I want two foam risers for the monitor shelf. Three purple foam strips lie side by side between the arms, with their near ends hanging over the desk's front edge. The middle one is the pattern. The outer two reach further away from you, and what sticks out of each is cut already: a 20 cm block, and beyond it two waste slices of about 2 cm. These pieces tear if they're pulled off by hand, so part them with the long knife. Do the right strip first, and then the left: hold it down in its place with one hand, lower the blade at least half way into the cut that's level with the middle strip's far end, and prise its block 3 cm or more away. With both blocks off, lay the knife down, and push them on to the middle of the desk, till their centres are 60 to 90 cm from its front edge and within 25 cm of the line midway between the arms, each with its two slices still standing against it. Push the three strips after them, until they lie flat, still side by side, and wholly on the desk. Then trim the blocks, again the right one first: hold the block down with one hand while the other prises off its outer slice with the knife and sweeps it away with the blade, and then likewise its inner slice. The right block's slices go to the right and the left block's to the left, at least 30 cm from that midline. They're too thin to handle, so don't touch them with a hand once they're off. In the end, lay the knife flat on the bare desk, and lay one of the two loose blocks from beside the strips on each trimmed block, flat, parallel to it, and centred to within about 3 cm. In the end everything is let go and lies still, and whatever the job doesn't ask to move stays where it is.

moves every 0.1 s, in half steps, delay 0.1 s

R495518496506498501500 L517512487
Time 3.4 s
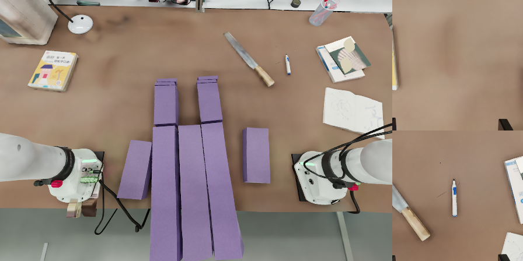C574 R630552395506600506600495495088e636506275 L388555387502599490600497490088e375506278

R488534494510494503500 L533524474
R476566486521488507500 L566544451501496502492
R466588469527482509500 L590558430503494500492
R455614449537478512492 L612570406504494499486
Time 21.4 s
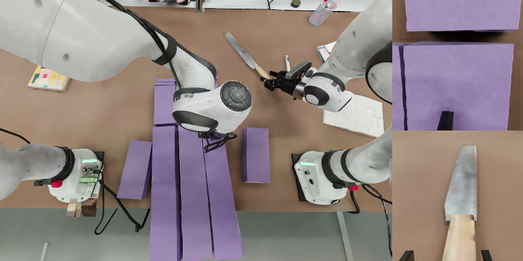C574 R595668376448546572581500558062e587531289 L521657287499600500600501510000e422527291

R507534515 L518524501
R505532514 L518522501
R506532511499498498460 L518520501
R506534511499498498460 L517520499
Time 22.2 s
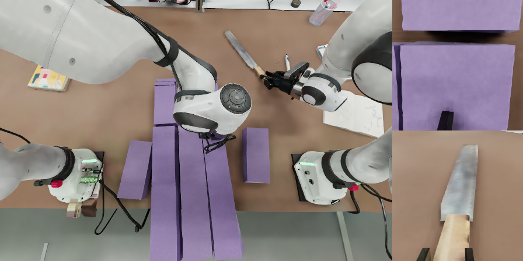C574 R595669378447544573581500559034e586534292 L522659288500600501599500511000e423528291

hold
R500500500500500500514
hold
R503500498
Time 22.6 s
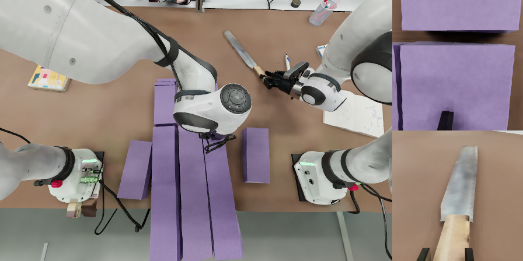C574 R594669379447543573581500559038e586534292 L522659288500600501599500511000e423528291

R505502496499500498496
R508502497499500498486
R508502497499500498487
R506502495
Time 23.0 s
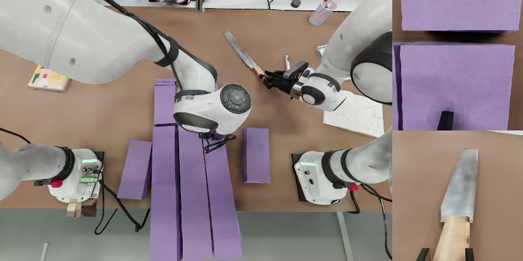C574 R594669379447543573581500559035e586534292 L522659288500600501599500511000e423528291

R506502495
R506502495499500498513 L500502500
R506502495499500498513 L500506500
R506506495498502497512 L500508500
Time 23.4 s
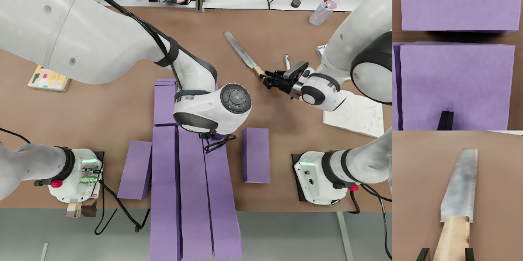C574 R594669379447543573581500559047e586534292 L522659288500600501599500511000e423528291

R504508492 L500510500
R501508492496504498500 L500510500
R498510491496506498500 L500510500
R498510491495506496500 L500510500
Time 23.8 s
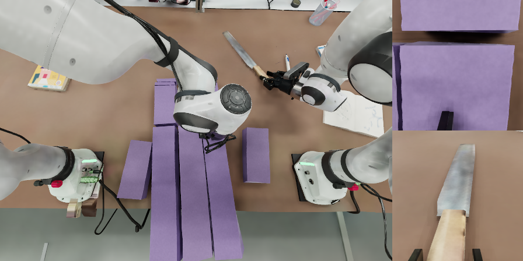C574 R596670378448545573582500558048e585534292 L522659288500600501599500511000e423528291

R495512491495506496500 L500510500
R492506493496506498500 L500510500
R489502496 L500510500
R486498498 L500510500
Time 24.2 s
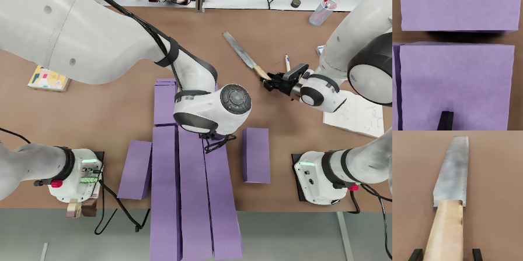C574 R597672377451547573583499556048e585535292 L522659288500600501599500511000e423528291

R486496498 L500510500
R484496499 L500510500
R484496499 L500510500
R484494499 L500510500
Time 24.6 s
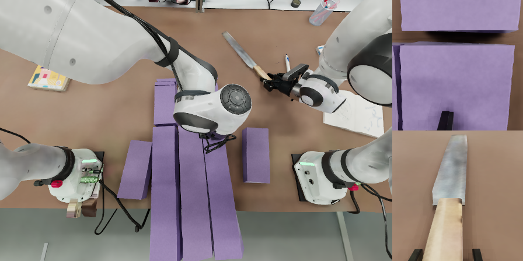C574 R597672377452548573583499556048e585535292 L522659288500600501599500511000e423528291

R487494500 L500510500
R493494501 L500510500
R497494502 L500510500
R501494502 L500510500
